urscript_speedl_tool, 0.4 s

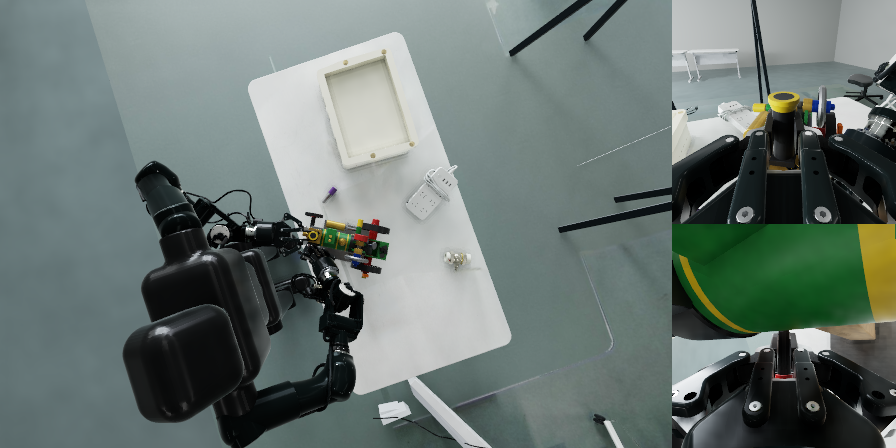R -88 1347 -15, -40 70 59, 79 59 -16, 15. L -72 1175 12, 100 4 -4, -4 1 -100, 21. Camera 1414, 0 100 4, 100 0 0

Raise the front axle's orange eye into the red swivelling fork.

speedl(in_tool([0.005, -0.002, -0.011, -0.01, 0.00, 0.05]), a=5) # right
rq_move(255) # right
speedl(in_tool([0.000, 0.000, 0.000, 0.00, 0.00, 0.00]), a=5) # left
rq_move(255) # left
